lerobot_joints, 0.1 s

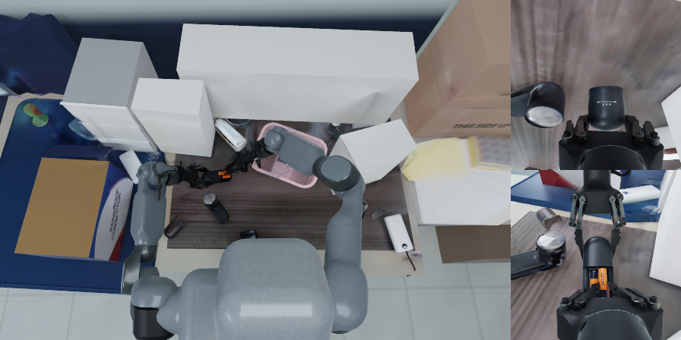R joints 13 76 -93 49 61 13 -50, 507 105 46, -19 69 -70, 96 27 1, 13. L joints 47 -65 -25 -81 -155 -12 -82, 482 167 48, 17 -61 -78, 96 26 0, 58. Camera 56 -16 1384, 32 -1 -95, -1 -100 0
{"right_j1.pos": 13.2, "right_j2.pos": 75.9, "right_j3.pos": -92.6, "right_j4.pos": 49.1, "right_j5.pos": 61.4, "right_j6.pos": 12.6, "right_j7.pos": -50.4, "right_grip.pos": 15, "left_j1.pos": 47.3, "left_j2.pos": -65.2, "left_j3.pos": -24.8, "left_j4.pos": -81.0, "left_j5.pos": -154.8, "left_j6.pos": -12.1, "left_j7.pos": -81.6, "left_grip.pos": 65}

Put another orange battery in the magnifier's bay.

{"right_j1.pos": 11.8, "right_j2.pos": 75.9, "right_j3.pos": -91.5, "right_j4.pos": 47.4, "right_j5.pos": 62.4, "right_j6.pos": 14.2, "right_j7.pos": -51.7, "right_grip.pos": 32, "left_j1.pos": 47.3, "left_j2.pos": -65.2, "left_j3.pos": -24.8, "left_j4.pos": -81.0, "left_j5.pos": -154.8, "left_j6.pos": -12.1, "left_j7.pos": -81.6, "left_grip.pos": 20}
